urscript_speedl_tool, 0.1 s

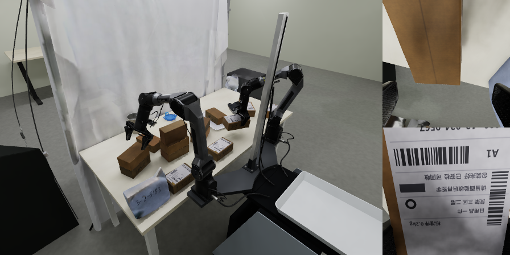R 303 695 1106, -3 100 5, -29 -5 96, 78. L -272 631 801, -32 91 -26, 82 13 -56, 98. Camera 815, 0 56 83, 100 0 0

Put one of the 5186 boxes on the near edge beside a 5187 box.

speedl(in_tool([0.018, -0.092, 0.112, 0.24, -0.09, -1.04]), a=5) # right
rq_move(84) # right
speedl(in_tool([0.006, -0.019, 0.078, -0.13, -0.11, -0.05]), a=5) # left
rq_move(0) # left
